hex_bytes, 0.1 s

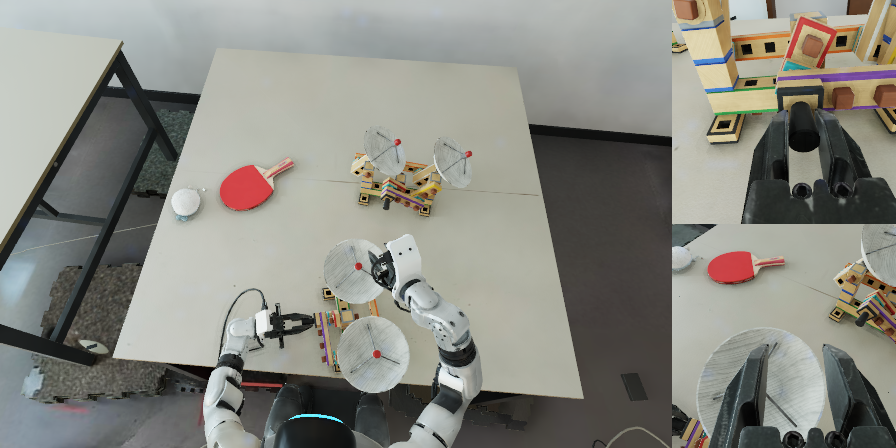R 100 739 331, -41 39 82, 90 1 44, 35. L -59 981 242, 99 3 16, 15 3 -99, 18. Camera 1050, 1 88 47, 100 -1 0

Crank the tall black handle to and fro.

8008008008008008009118007FE7FC80E802801FFF
